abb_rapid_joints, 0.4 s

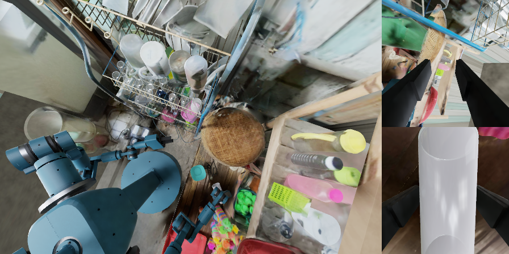R joints 125 -95 79 47 -11 -89 -63, 443 -464 37, -7 -25 -96, -97 24 1, 71. L joints -56 -99 122 -110 33 -15 -125, 410 152 355, 87 -46 16, 7 45 89, 35. Camera 495 24 1256, 9 12 -99, 80 -60 0
T_ROB_R: MoveAbsJ [124.7,-95.3,78.6,46.6,-11.3,-88.6,-62.7], vmax, fine, tool0;
T_ROB_R: g_MoveTo 70.9;
T_ROB_L: MoveAbsJ [-56.1,-99.1,121.6,-110.0,33.4,-15.3,-125.1], vmax, fine, tool0;
T_ROB_L: g_MoveTo 34.9;

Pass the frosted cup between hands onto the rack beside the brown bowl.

T_ROB_R: MoveAbsJ [124.8,-95.3,78.6,46.6,-11.3,-88.6,-62.7], vmax, fine, tool0;
T_ROB_R: g_MoveTo 68.6;
T_ROB_L: g_MoveTo 33.8;
